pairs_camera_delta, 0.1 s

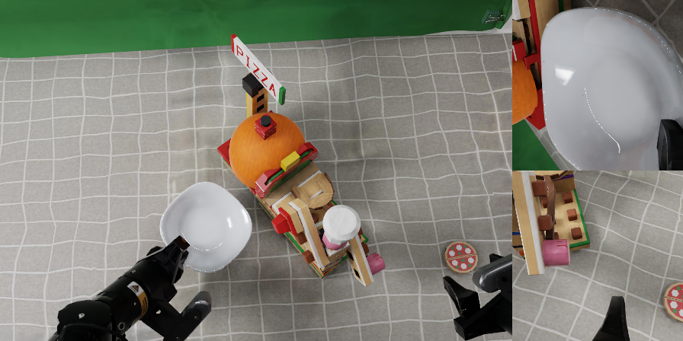R 280 134 767, -29 -32 90, 91 -38 16, 64. L -114 124 877, 35 -28 89, -57 69 45, 3. Camera 929, 0 -38 -92

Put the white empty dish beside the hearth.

R: position x=-1 y=-1 z=-2 rotation rx=+0.1 ry=-0.2 rz=-0.2 grip=+1 | L: position x=+36 y=+21 z=+0 rotation rx=-3.1 ry=+5.6 rz=+2.8 grip=-3
